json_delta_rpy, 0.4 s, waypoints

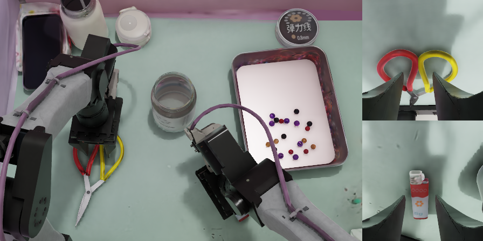R 141 -104 20, 21 14 -97, 56 -83 0, 41. L 228 162 14, -9 0 -100, -4 -100 0, 40. Camera -1 -12 954, 30 1 -95, 4 -100 0

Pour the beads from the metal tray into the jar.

{"right": {"position": {"x": 0.4, "y": 0.3, "z": 3.2}, "rotation": {"roll": 0.6, "pitch": 0.1, "yaw": 0.1}, "grip": 0.49}, "left": {"position": {"x": 0.5, "y": 0.7, "z": 3.6}, "rotation": {"roll": 0.3, "pitch": 0.0, "yaw": 0.1}, "grip": 0.47}}
